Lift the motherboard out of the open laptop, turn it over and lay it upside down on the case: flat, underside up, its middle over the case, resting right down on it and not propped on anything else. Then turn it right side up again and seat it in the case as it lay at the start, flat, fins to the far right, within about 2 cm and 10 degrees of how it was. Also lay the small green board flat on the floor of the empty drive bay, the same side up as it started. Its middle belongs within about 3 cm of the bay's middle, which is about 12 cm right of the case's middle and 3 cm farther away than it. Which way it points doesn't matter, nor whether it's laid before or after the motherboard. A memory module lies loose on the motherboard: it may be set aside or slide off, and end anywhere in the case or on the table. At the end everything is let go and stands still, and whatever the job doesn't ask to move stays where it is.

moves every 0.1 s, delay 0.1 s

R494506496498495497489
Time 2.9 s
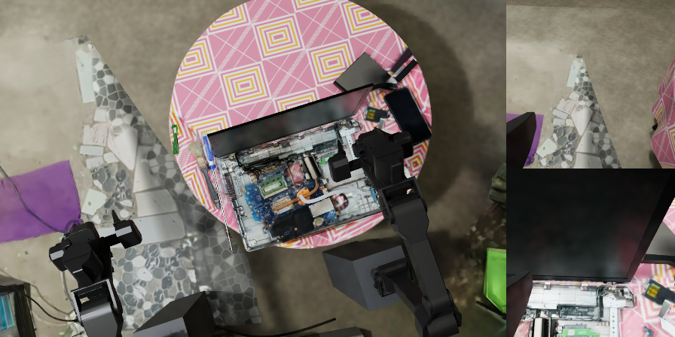C584 R568813300475566571594500534085 L419811254478562575595497531086

R489512492497491494489
R478524484494481488486
R471532477492474483493
R469535470491469481483
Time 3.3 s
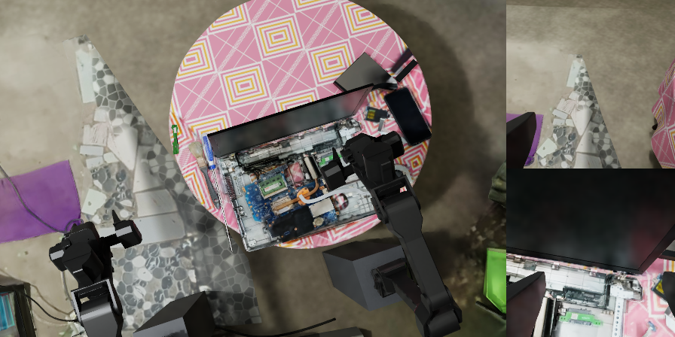C584 R562819296471573562586491551064 L419811254478562575595497531086

R471535467492468482494
R473533467492468482484
R473532467492467482494
R471531474491467482484
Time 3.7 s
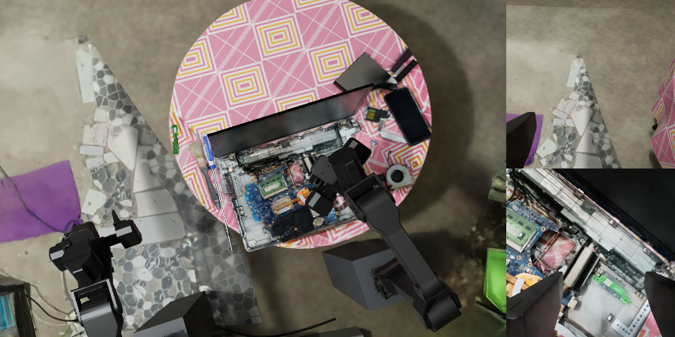C584 R550833283469587538551482584042 L419811254478562575595497531086

R468532481491468482500
R466533483492468481494
R466533483492468481505
R469533482492469482500
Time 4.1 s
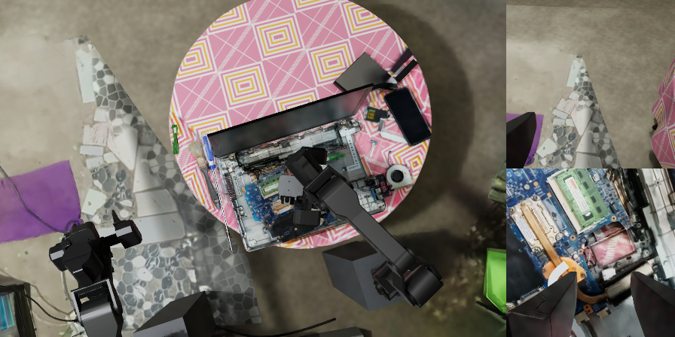C584 R536847274481597514503487599032 L419811254478562575595497531086

R470534480492469483500
R479526483494477488500
R486517488495484492500
R494507496498493496500
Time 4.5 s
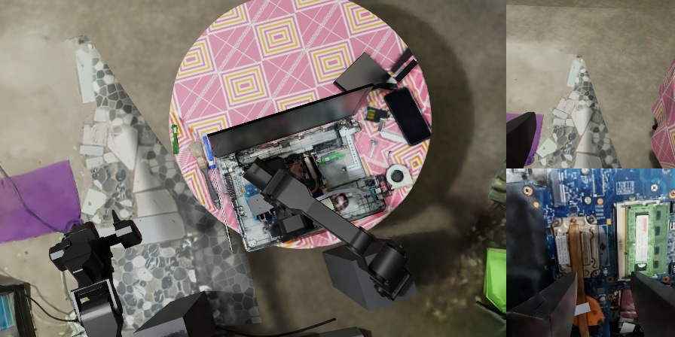C584 R526859267498600499465500594032 L419811254478563575595497531086

R498502499
R500499500
hold
hold
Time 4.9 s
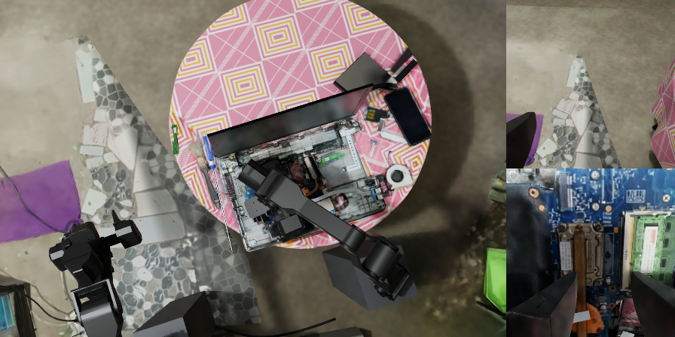C584 R525860266501600498461502592032 L419811254478562575595497531086

hold
R498502505
R497506508
R495512515
R492516519
R493518518
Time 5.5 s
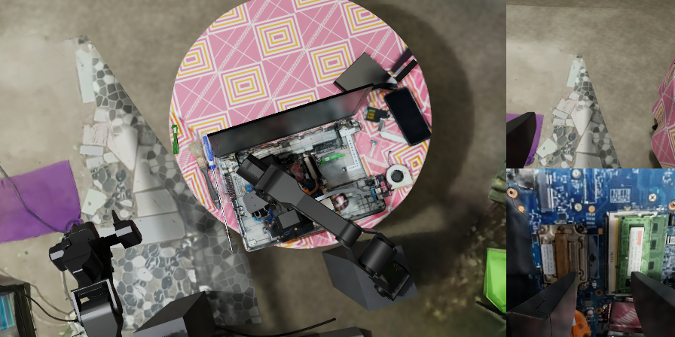C584 R523863270501600498461502592032 L419811254478562575595497531086

R495518513
R497513507
R499509503
R500503500
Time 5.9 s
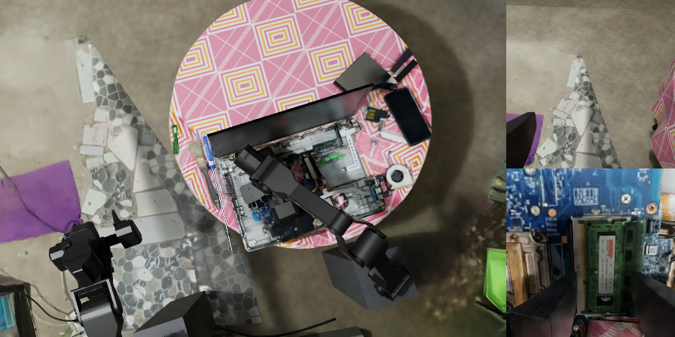C584 R522869275501600498461502592032 L419811254478562575595497531086

R500502499
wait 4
R501502500
R500504501
R500505500
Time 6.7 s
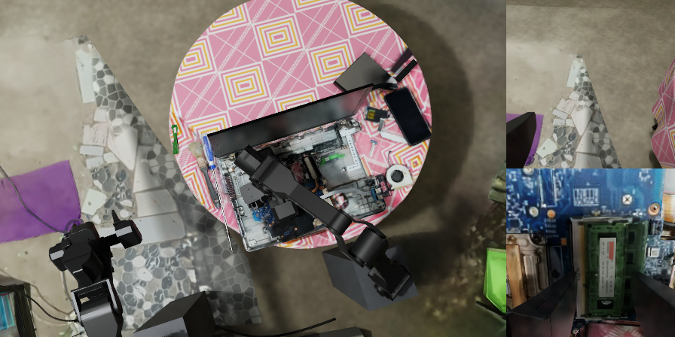C584 R522870275501600498461502592032 L419811254478562575595497531086

R500505500
R500505500
R500504500
R501504500
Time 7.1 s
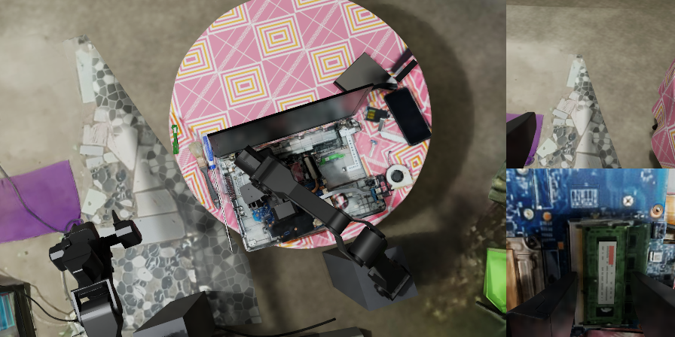C584 R522872275501600498461502592032 L419811254478562575595497531086

R500504500
R500500500
R500500500
R499500500
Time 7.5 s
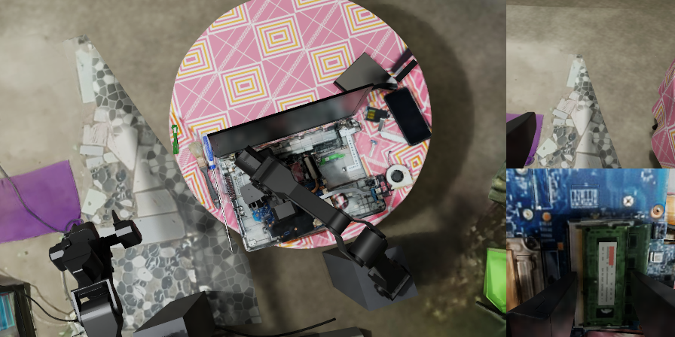C584 R522872275501600498461502592032 L419811254478562575595497531086

R500499500
hold
hold
hold
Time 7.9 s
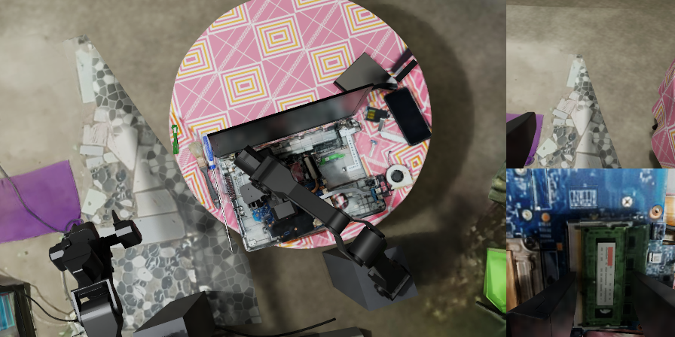C584 R522872275501600498461502592032 L419811254478562575595497531086

R500500500500500501484
R500500500500500501484
R501500499500500500493
R500500500500500500494
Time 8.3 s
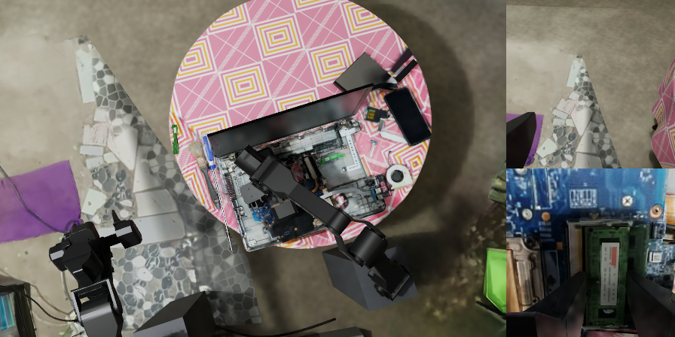C584 R522872275501600498461502592022 L419811254478562575595497531086

R500500500500500500494
R500500500500500500494
R501495499500500500504
R502489499
R503486497
R504486496
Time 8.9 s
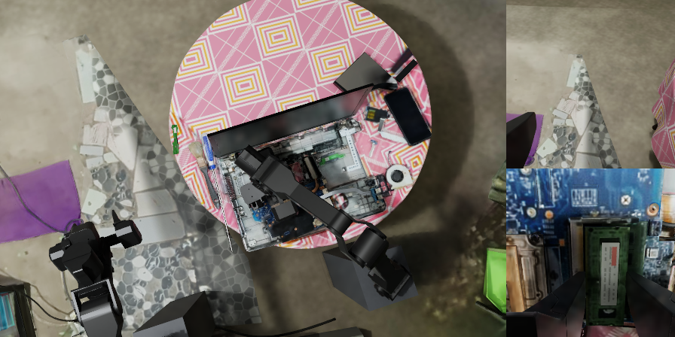C584 R522870275501600498461502592022 L419811254478562575595497531086

R502492498
R500496500
hold
hold
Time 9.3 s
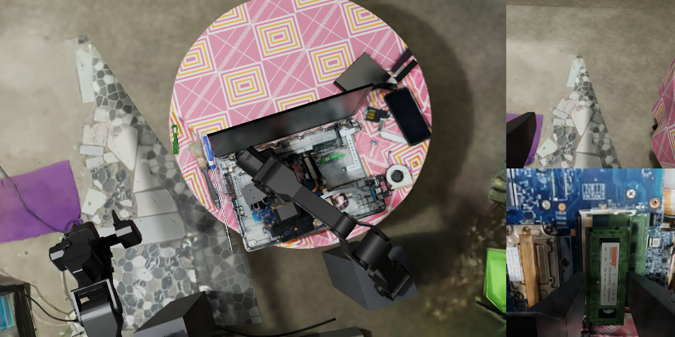C584 R523867274501600498461502592022 L419811254478562575595497531086

hold
R508499496500505500500
R516498493500511500500
R533498490500523500500
R545498488500532500500
R551502491500538500500
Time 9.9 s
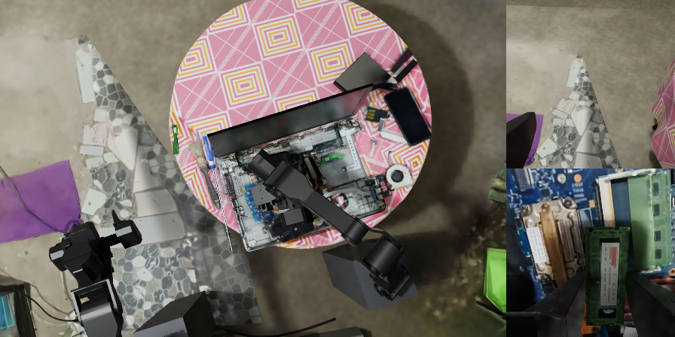C584 R532866271500600498482502598022 L419811254478562575595497531086

R551504496500540500500
R550505499500541500500
R550506499500541500500
R550506499500541501500
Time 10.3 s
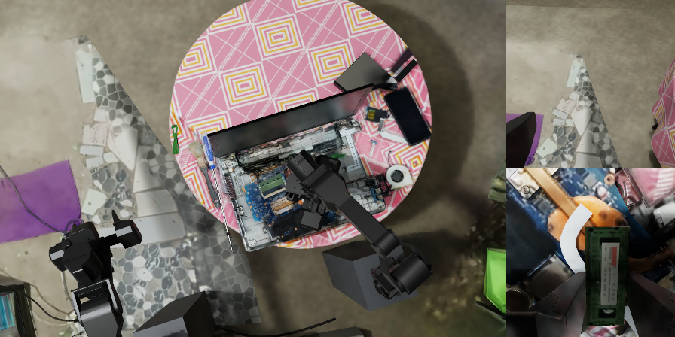C584 R552867269500600499537501593022 L419811254478562575595497531086

R550506500500540501500
R547507500500539500500
R544508500500537500500
R532512499500526500500
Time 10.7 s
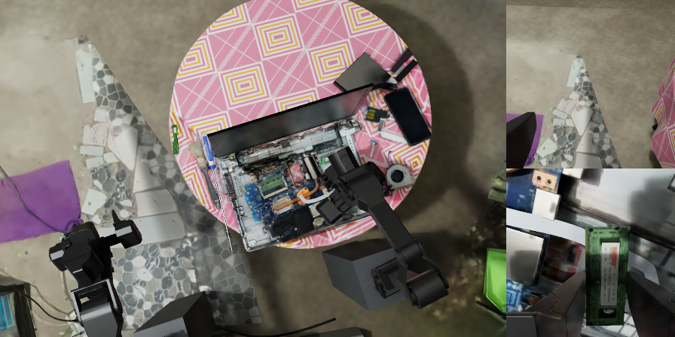C584 R572869269499600500581501559022 L419811254478562575595497531086

R521515500500517500500
R509513500500507500500
R503510500
R500506499
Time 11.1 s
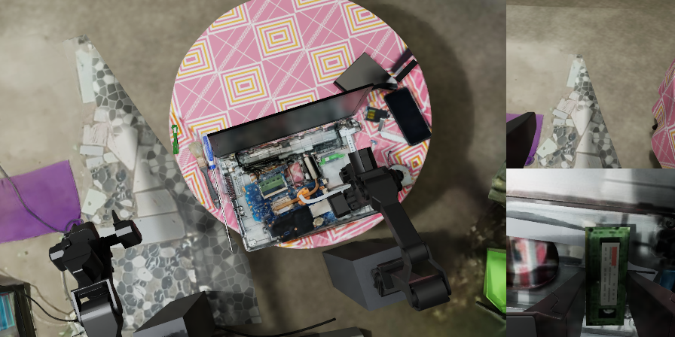C584 R580874270499600500591501541022 L419811254478562575595497531086

R500502500
R500501500500500500514
R499501500500500500514
R500501499499500500510
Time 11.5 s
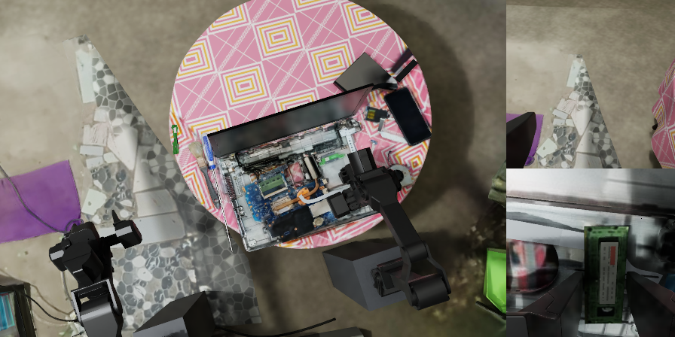C584 R580875270499600500591501541031 L419811254478562575595497531086

hold
hold
hold
hold
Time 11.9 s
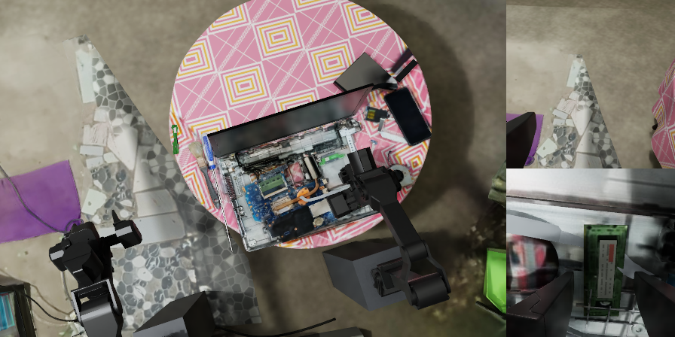C584 R580875269499600500591501541036 L419811254478562575595497531086

hold
hold
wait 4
R499493501
R498486501
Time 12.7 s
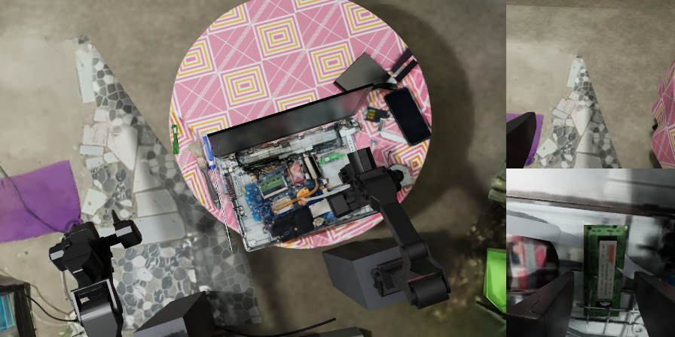C584 R580875270499600500591501541036 L419811254478562575595497531086

R491479505505500502500
R484475507508501504500
R474480511515501507505
R468486514520501509505
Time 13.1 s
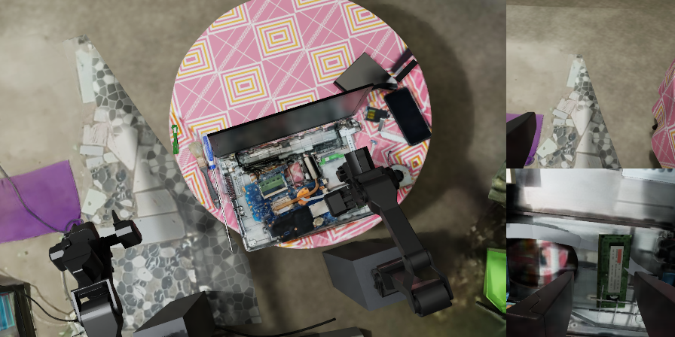C584 R575867272496600508591501541036 L419811254478562575595497531086

R464492515523501510508
R464493517524502510500
R465493515523502510507
R466493515522501510500
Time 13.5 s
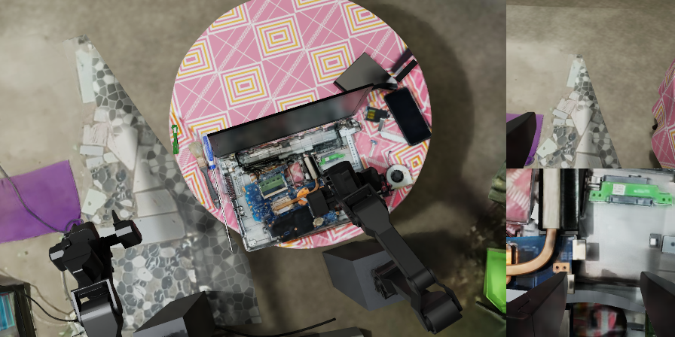C584 R561863277483591538592501540044 L419811254478562575595497531086

R475494511517501507505
R483497507511501505500
R492498503505500502500
R498500502
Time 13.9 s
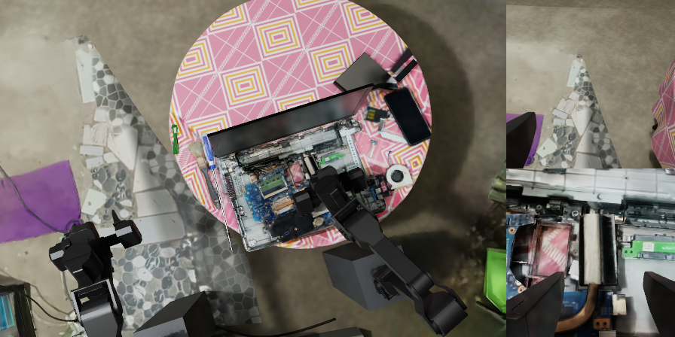C584 R552861281476579556592501539047 L419811254478562575595497531086

hold
hold
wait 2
R499504501
R498508503
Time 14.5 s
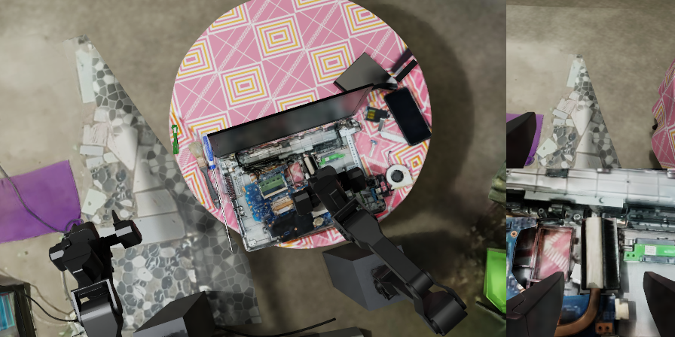C584 R551861282476579556592500539047 L419811254478562575595497531086

R497516505
R496521508
R497522507
R497519505
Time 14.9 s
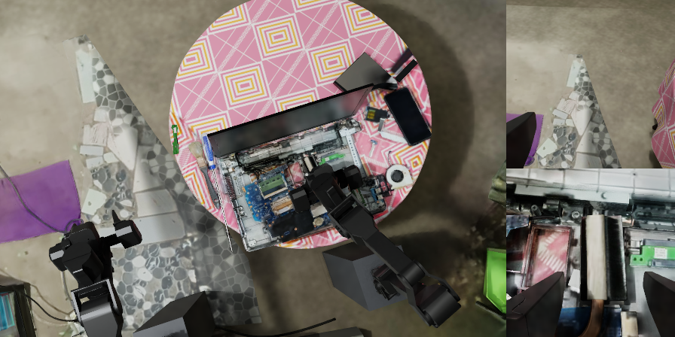C584 R550868284476579556592500539047 L419811254478562575595497531086

R499513502
R499508501
R499504501
R500501500
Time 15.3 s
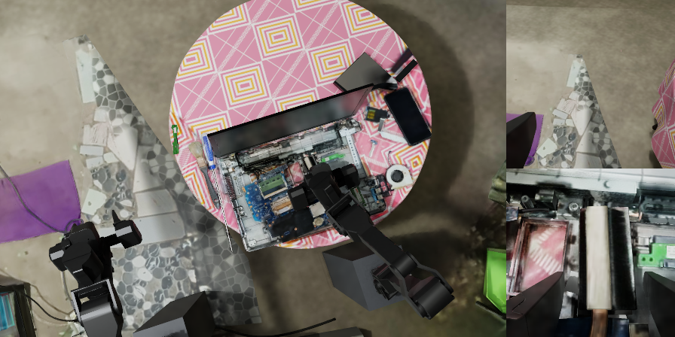C584 R550872285476579556592500539047 L419811254478562575595497531086

R500501500500500500460
R500501501500500500460
R500501500500500500466
R500500500500500500472
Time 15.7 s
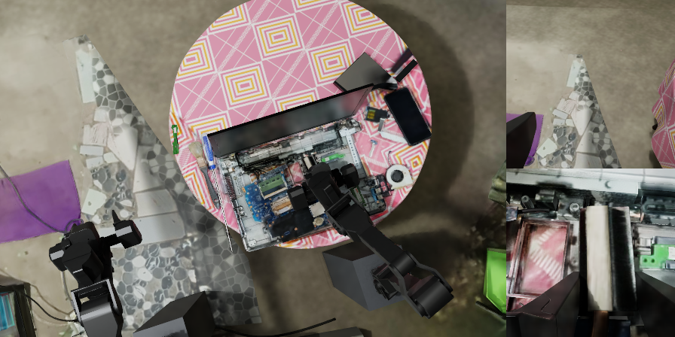C584 R550873285476579556592500539028 L419811254478562575595497531086

R500501499500500500472
R500501500500500500472
hold
hold
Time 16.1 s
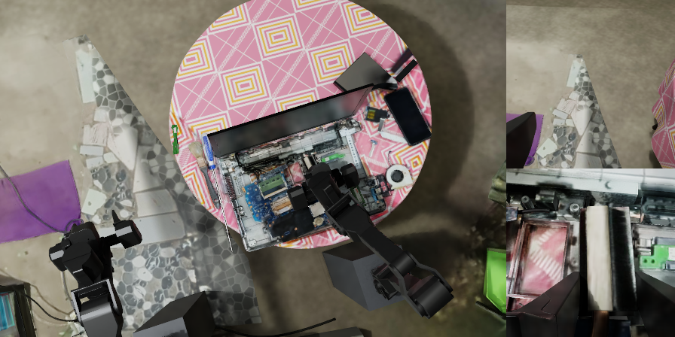C584 R549873285476579557592500539028 L419811254478562575595497531086

R500496499
R500491499
R496481497498500505490 L507503506503500497500
R491474495498500509490 L513506511505500494500
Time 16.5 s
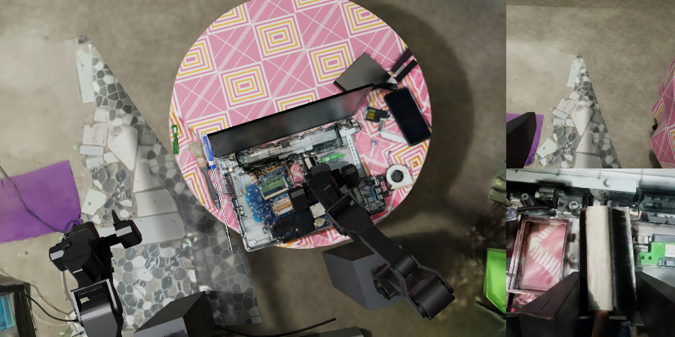C584 R550871285476579556592500539028 L420812254478562575595497531086

R485473489496501517490 L527512520510501487494
R480475483494501522490 L538515526514501482494
R478476478491499525490 L546519526515502477495
R478475475490498525490 L548518521514503476500
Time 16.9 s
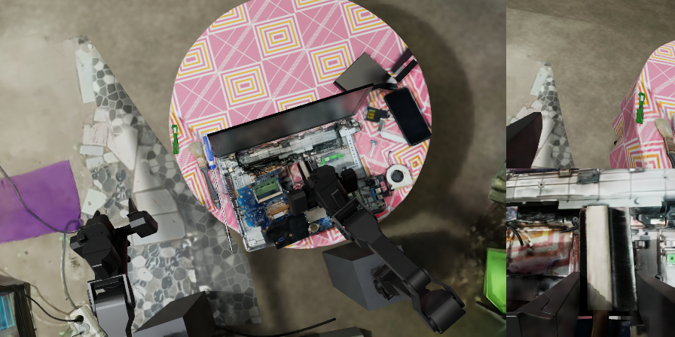C584 R544861280458575551590524537028 L431817262489554584592474529079

R477473476490499525490 L550518515512504476494
R476475476490499524490 L551517510511505476500
R469477481493500525490 L550516502509506475494
R463480484495501526490 L550515497508507474500
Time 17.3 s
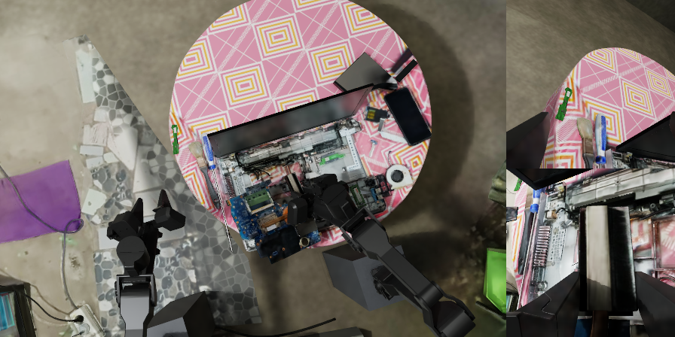C584 R535852270434563541575557532028 L452825268508539592579442518071

R461480484494502526490 L549514491507508474494
R463481482493502526490 L548514487505508475500
R468480478492500525490 L545513482503509475494
R472480475491499525490 L543513478502510474500
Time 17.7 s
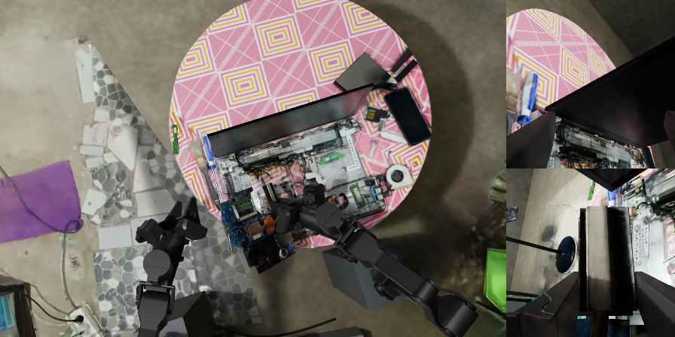C584 R520846263417540538551582525028 L472830264529525593555416505064

R477478472489498524490 L539511473500511474495
R480478470488496524490 L538509469499511475500
R485478470488495522490 L534509466498512476495
R489478470487494521490 L530507464498512477500
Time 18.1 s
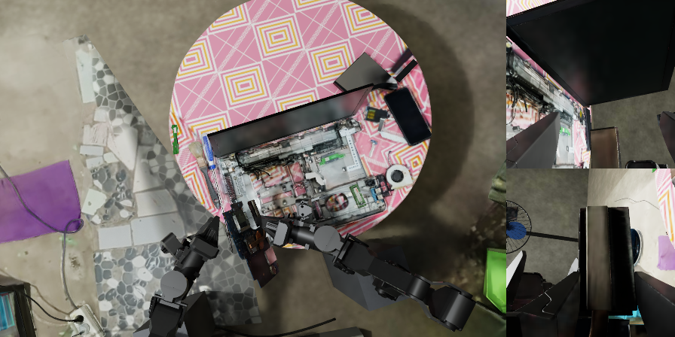C584 R510838252406516531521597512028 L488835253548511587522403500057

R493482478490495516490 L519505473498509483500
R497488485493497511490 L514503480498507489500
R499494493497499505490 L506501491499503495500
R500497498 L503501497
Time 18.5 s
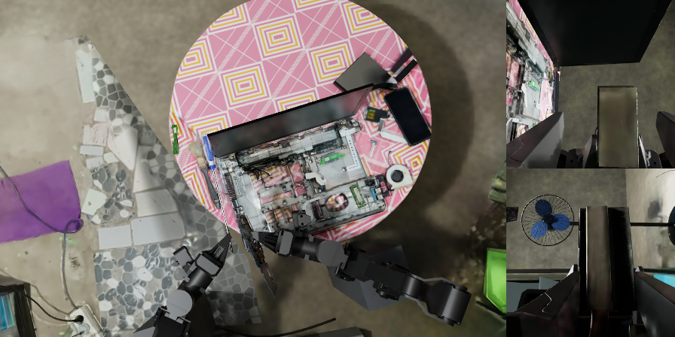C584 R508833244403501525501600501028 L496836243558502581501400501054

R500498501
R500498500
R499498500
R499497500
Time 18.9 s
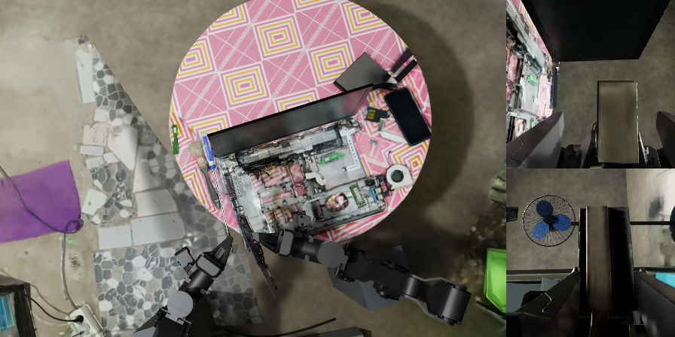C584 R508833244403501525501600500028 L496836243559501581500400502054

R500497500
hold
hold
hold
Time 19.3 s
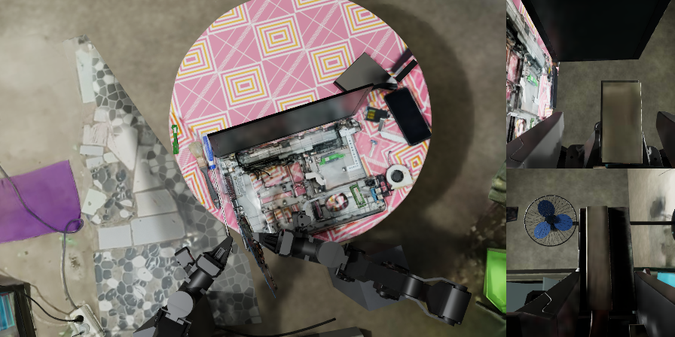C584 R508832244403500525500600500028 L496836243558501581500400501054

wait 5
L502499503
L505498505500499501500
L509496511500498501500
L512495515500497501500
L512496516
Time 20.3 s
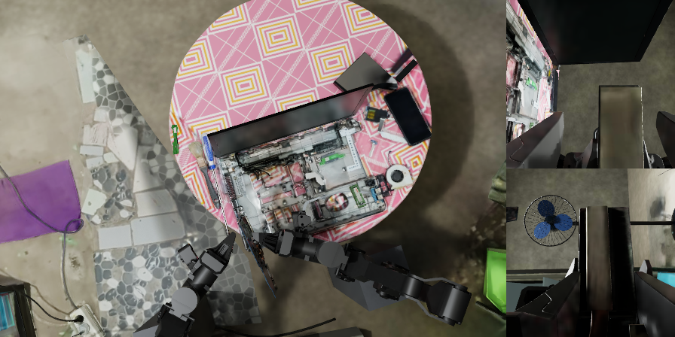C584 R508832244403500525500600500028 L499835246557502582501400502054

L511497515501498501500
L507499510
L505499506
L502500503
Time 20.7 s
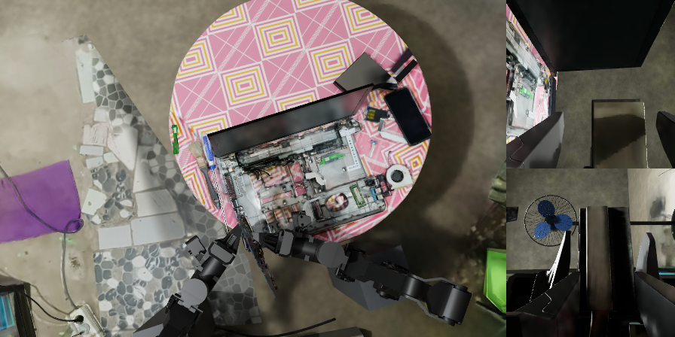C584 R508832244403500525500600500028 L503834251555502584503400501054

hold
L501500500499501500460
L500500501500500499460
L500500500500500499460
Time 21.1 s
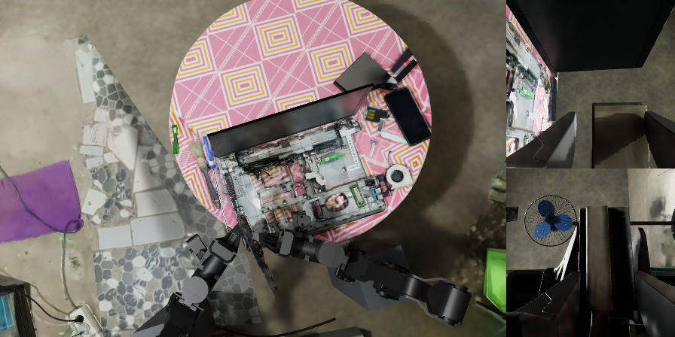C584 R508833244403501525501600500027 L503834252555502583502400500029

L500502499499500500482
R499497500 L500505499
L500502500
hold
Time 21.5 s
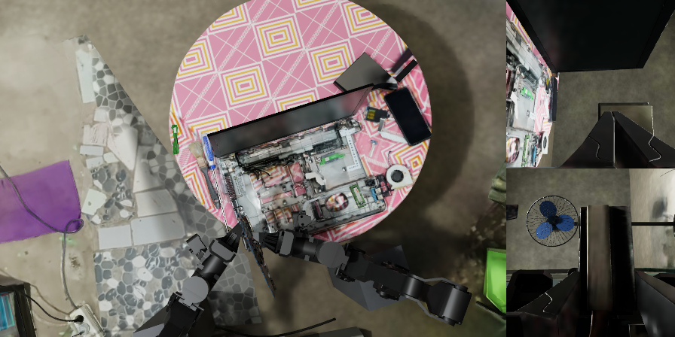C584 R507831244403499525500600500027 L503835252555502584502400501000

hold
hold
L500500500500500500540
L500500499500500500540
L500500499500500500540
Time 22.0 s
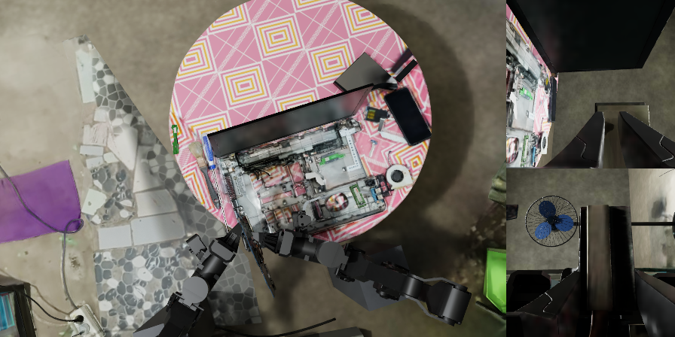C584 R507832244403500525500600500027 L503835252555503584502400501020

L500499500501500500523
L501499499501501500505
hold
L502500501
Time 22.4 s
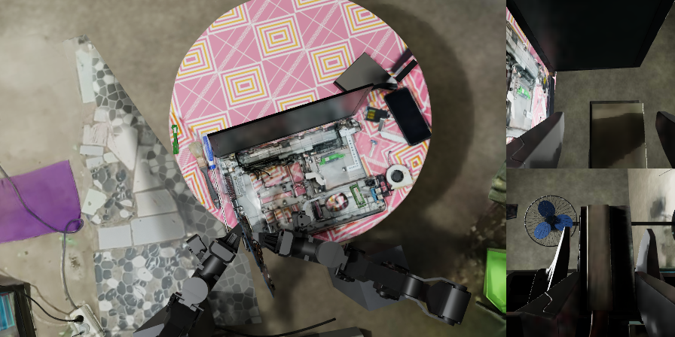C584 R507832244403500525500600500027 L503834251555502583502400501054

L503499502
L504497503
L503498503
L502498501
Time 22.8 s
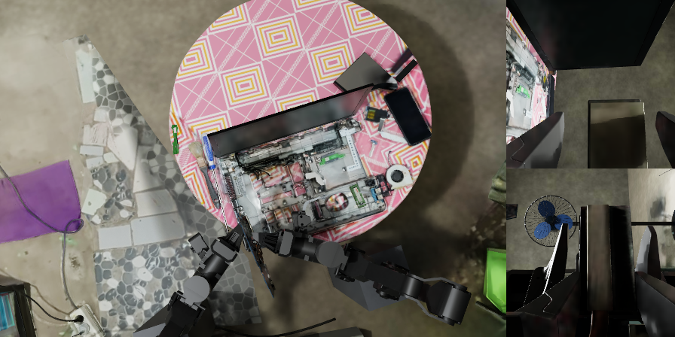C584 R507832244403500525500600500027 L504834252556502583502400501054

hold
hold
hold
hold
L500501500500499500460
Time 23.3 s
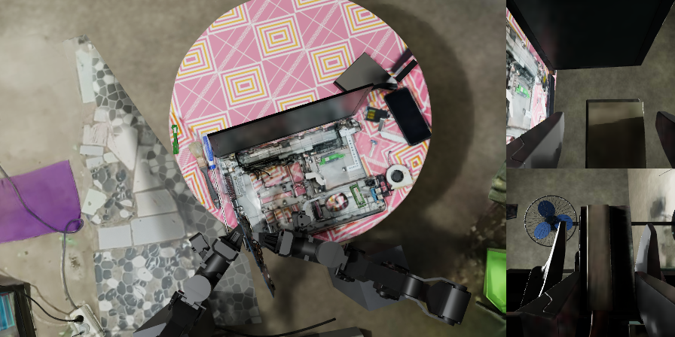C584 R507832244403500525500600500027 L505834252556502583502400501054

L501502501500499500460
L500502501500500500462
L500500500500500500473
L500499500500500500473
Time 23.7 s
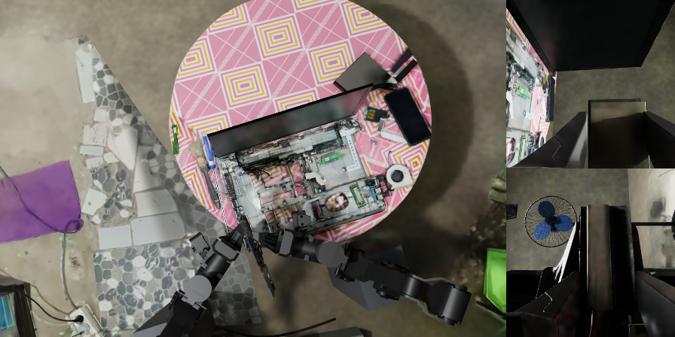C584 R507832244403500525500600500027 L505834252555502583502400501027

L500500500500500500473
hold
hold
R501500500500500500527
R501500500501500500527
